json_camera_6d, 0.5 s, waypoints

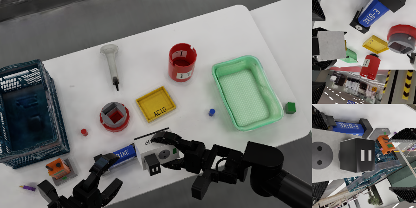R -3 135 1052, -90 -17 39, -11 -80 -59, 72. L -104 180 980, 58 -52 62, -2 -77 -63, 102. Camera 1166, 0 -36 -93
{"right": {"position": [-0.003, 0.135, 1.052], "rotation": [-0.414, 0.578, -0.703, -0.109, -0.798, -0.593], "gripper": 0.072}, "left": {"position": [-0.104, 0.180, 0.980], "rotation": [-0.813, -0.358, 0.459, -0.018, -0.773, -0.634], "gripper": 0.102}}

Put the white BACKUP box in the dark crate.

{"right": {"position": [-0.003, 0.134, 1.051], "rotation": [-0.412, 0.581, -0.702, -0.109, -0.796, -0.595], "gripper": 0.032}, "left": {"position": [-0.075, 0.178, 0.998], "rotation": [-0.770, -0.314, 0.556, -0.111, -0.792, -0.600], "gripper": 0.102}}
